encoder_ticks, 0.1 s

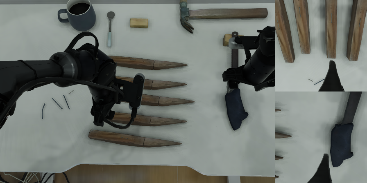R joints 5 120 -59 3 33 0, 336 -258 111, 1 5 -100, 6 -100 -4, 69. L joints -36 113 -62 3 41 60, 270 95 139, 0 -1 -100, -98 17 0, 49. Camera -5 0 842, 41 3 -91, 0 -100 -3
2106,3408,1375,2086,2424,2045,69,1635,3339,1337,2083,2520,2725,49

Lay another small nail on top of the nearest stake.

done
